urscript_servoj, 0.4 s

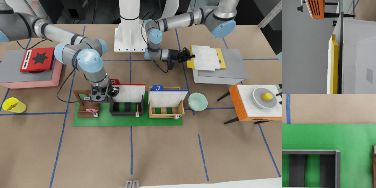R joints 43 -45 85 -92 117 61, 559 -120 135, 4 4 -100, -3 -100 -4, 24. L joints -12 -127 -89 -11 -76 -82, 272 421 122, 11 99 0, 0 0 -100, 5. Camera 853 14 801, -42 6 -91, 5 100 4
servoj([0.7464, -0.7780, 1.4875, -1.5991, 2.0370, 1.0614]) # right
rq_move(185) # right
servoj([-0.2010, -2.2180, -1.5567, -0.1963, -1.3330, -1.4349]) # left
rq_move(241) # left

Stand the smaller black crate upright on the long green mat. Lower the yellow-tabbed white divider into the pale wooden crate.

servoj([0.7737, -0.8620, 1.6387, -1.6696, 2.0607, 1.0310]) # right
rq_move(115) # right
servoj([-0.2466, -2.2187, -1.6969, -0.1256, -1.3772, -1.4603]) # left
rq_move(255) # left
